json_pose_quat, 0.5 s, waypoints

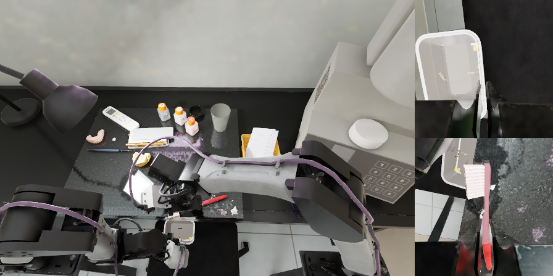R 150 16 18, -4 31 -95, 97 25 4, 9. L 68 73 -117, 17 -64 -74, -95 9 -30, 6. Camera -51 -62 663, 58 4 -81, 4 -100 -2
{"right": {"position": [0.150, 0.016, 0.018], "rotation": [0.112, -0.602, -0.783, -0.109], "gripper": 0.009}, "left": {"position": [0.068, 0.073, -0.117], "rotation": [0.145, 0.589, -0.725, 0.327], "gripper": 0.006}}

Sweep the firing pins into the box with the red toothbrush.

{"right": {"position": [0.174, 0.019, 0.051], "rotation": [0.122, -0.620, -0.768, -0.102], "gripper": 0.000}, "left": {"gripper": 0.000}}
